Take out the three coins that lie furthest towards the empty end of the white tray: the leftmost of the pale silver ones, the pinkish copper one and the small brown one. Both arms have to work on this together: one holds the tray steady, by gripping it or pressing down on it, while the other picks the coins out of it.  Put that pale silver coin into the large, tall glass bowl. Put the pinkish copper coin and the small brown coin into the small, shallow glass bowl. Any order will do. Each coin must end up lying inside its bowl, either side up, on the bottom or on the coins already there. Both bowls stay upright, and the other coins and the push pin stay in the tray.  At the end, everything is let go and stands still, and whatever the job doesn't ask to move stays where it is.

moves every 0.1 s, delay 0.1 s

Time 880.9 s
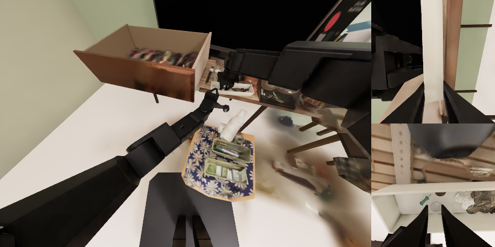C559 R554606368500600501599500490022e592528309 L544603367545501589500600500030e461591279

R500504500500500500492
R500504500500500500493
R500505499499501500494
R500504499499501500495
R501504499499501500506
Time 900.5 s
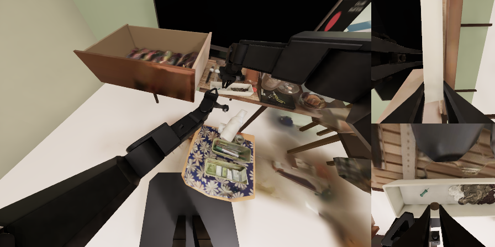C559 R555597370500600499600500491015e594524309 L543603368545501589500600499030e460591279

R567463510508505499500
R574466511509506498500
R573466509509506498500
R570463511510505499500
R573468508511505499500
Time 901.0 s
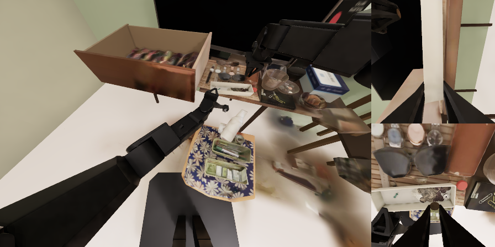C559 R584584374502599510599500486015e610515300 L544603368545501589500600500030e460591279

R577474504511507498500
R581481499512509497500
R581485497514509497500
R579491493513508498500
R580494491512508498500
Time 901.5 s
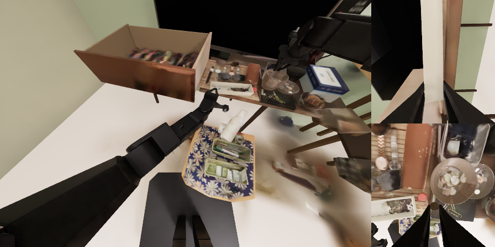C559 R617577375507595530598499479015e625513287 L544603368545501589500600500030e460591279

R579498489511509497500
R578496489511509497500
R560494492509507498500
R546494493506507499500
R525493496504504499500
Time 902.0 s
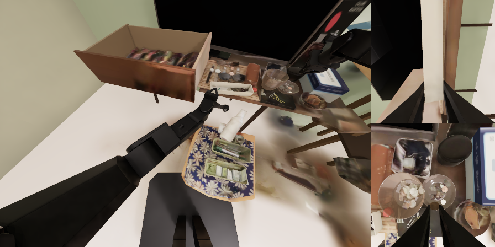C559 R648579372514589544596500471015e634515276 L544603368545501589500600500030e460591279

R514492498502503500500e504503493
R510491498
R509492499502503501500
R510492499502502500500
R509491499
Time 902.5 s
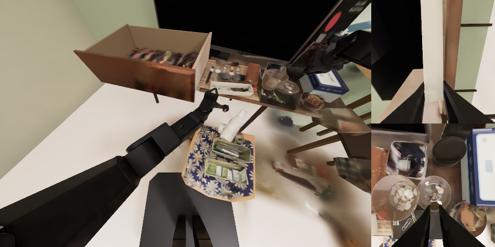C559 R649579372514588545596500471015e635516275 L544603368545501589500600500030e460591279

R510492498502502500500
R510492499502503500500
R509492498502503500500
R509492498
R508492499
R509492498
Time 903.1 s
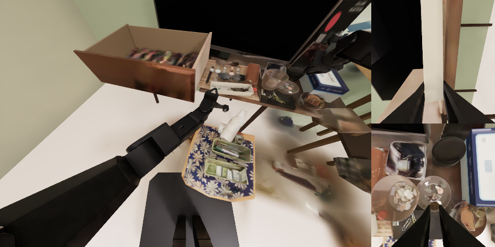C559 R649579372514588545595500470015e634517276 L544603368545501589500600500030e460591279

R508492498
R508502498
R510511498
R509524497
R509530498
R505532500
R502532502
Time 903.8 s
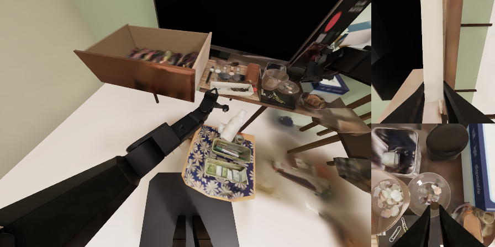C559 R651591371516588545595499469015e634521276 L544603368545501589500600500030e460591279

R503524503
R505519502
R506505503
R506496503
R505491504502501500514
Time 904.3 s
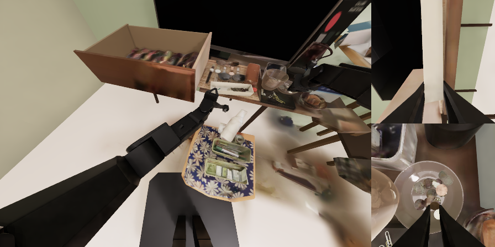C559 R651604370515588545595499469015e631528280 L544603368545501589500600500030e460591279

R504491504502501500511
R504491504502501500507
R504491504
R504491504
R504491504e502502497
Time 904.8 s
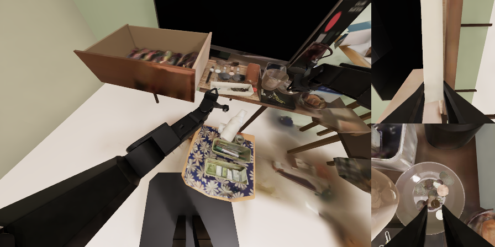C559 R651604370515588545595499470025e631528280 L544603368545501589500600500030e460591279

R504491504
R503496502
R503498500
R503497501
R502497501
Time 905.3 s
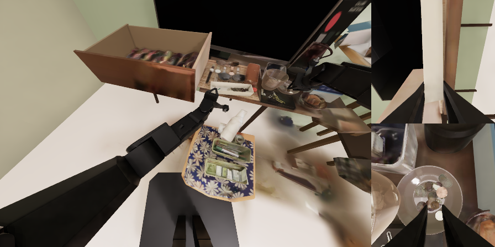C559 R651602371515587546595499469025e631528279 L544603368545501589500600500030e460591279

R502497501
R502497501
R502497501
R502497501
R502497501
R502498500
R502498501
R502498501
R502485501 L500501500500500500531
R501473501 L499501500500500500531
R500448502 L500501500500500500521
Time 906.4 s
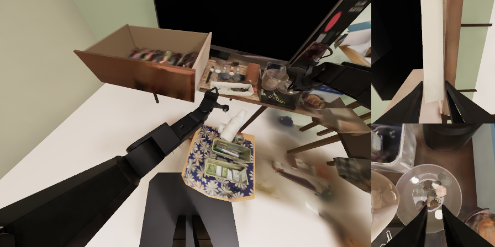C559 R651601371515588544595499469025e632527278 L544603368545501589500600500047e461591279

R504427502
R502424490503500500500
R496433477 Le496496506
R491457470502498499500e522489459 L495500492e488500501
R489476471503498499500e518498463 L490500484
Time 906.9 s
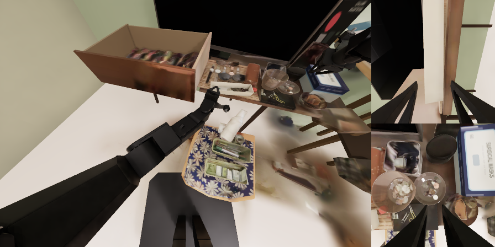C559 R651572365516588544594499467025e638516269 L545603367545501589501600499059e460591279

R488492483502497501500 L479499475
R493499491 L479503465
R499498498 L484502465
R500498498 L487498472
R501498498 L493496485
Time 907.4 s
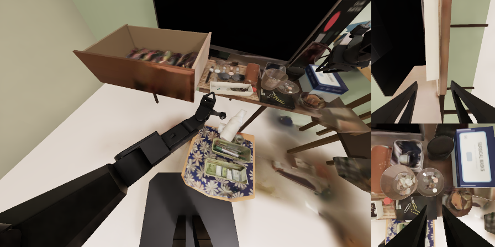C559 R648568360516587546595500469025e642515261 L537603355544501590500600499059e450595273

R501498498 L497498493
R501498498 L497501497
R501498498 L497502498
R501498498 L497502498
R502498498 L497503498
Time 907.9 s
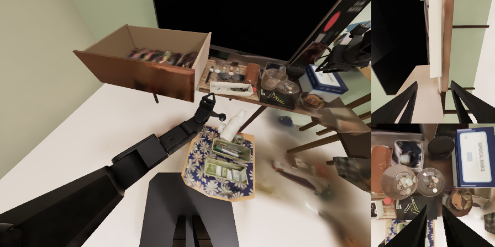C559 R648568360515587546595500469025e642515261 L537602353545499589501600500059e448596271

R502499498 L497503498
R502499499 L497503498
L497503498
L497503498
L497502498
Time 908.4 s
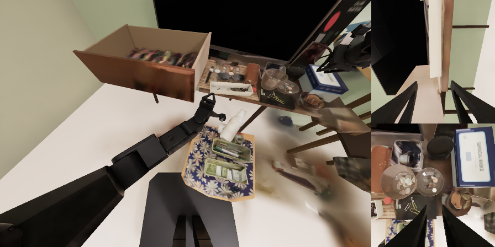C559 R649568359516587546595500469025e643515260 L537602353545500589501600500059e448596271

L498502499
hold
hold
hold
hold
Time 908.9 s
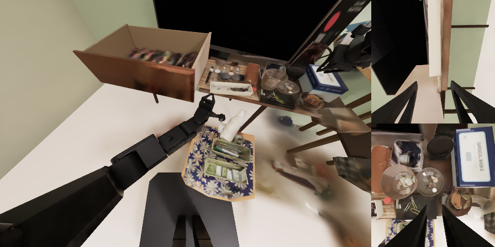C559 R649568359516587546595500469025e643515260 L536602352545500589500600500059e447596271

hold
hold
hold
hold
hold
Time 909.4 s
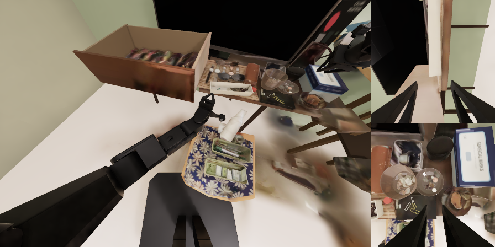C559 R649568359516587546595500469025e643515260 L536602352545500589500600500059e447596271

hold
hold
hold
hold
hold
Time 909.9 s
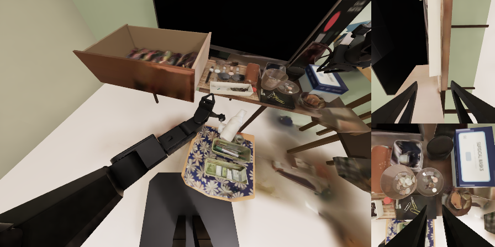C559 R649568359516587546595500468025e643515260 L536602352545500589500600500059e447596271

done
